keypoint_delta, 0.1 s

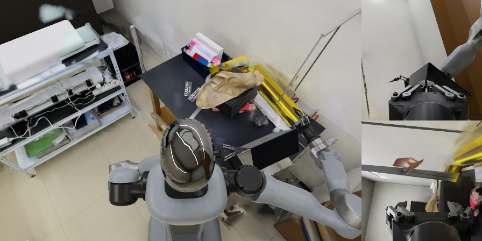R 590 938 632, -38 0 92, 9 100 4, 90. L 307 928 410, 96 -28 5, 12 25 -96, 5. Camera 1214, -1 85 53, 100 1 0

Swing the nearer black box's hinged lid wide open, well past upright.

R500500500500495500500504500 L494491507500499516500505506
